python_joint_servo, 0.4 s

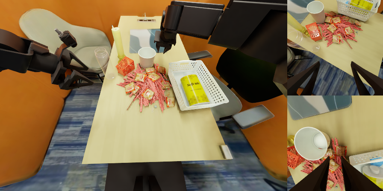R joints -84 17 92 -72 -104 -63 58, 698 -90 128, 24 3 -97, -14 -99 -7, 29. L joints 67 -75 -73 119 82 -18 -50, 464 226 187, 29 -55 -79, -88 -47 1, 81. Torso joints 120. Base. Camera 221 24 443, 51 -2 -86, -2 -100 1
right.servo_j([-1.473, 0.291, 1.602, -1.263, -1.816, -1.096, 1.014])
right.gripper.move(0.029)
left.servo_j([1.174, -1.304, -1.280, 2.082, 1.432, -0.315, -0.875])
left.gripper.move(0.081)
torso.move(0.120)
base.move(0.000, 0.000, 0.000)

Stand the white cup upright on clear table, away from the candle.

right.servo_j([-1.450, 0.236, 1.566, -1.173, -1.751, -1.077, 1.028])
right.gripper.move(0.030)
left.gripper.move(0.082)
